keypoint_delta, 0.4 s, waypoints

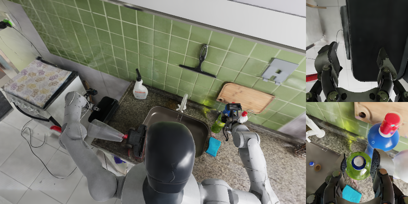R 462 932 525, -2 50 86, 100 0 3, 45. L -422 1150 693, 21 93 32, 91 -6 -41, 70. Camera 1296, 1 84 55, 100 -2 0

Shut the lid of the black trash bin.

R503486493488501497499501502 L501484493503500499495498503
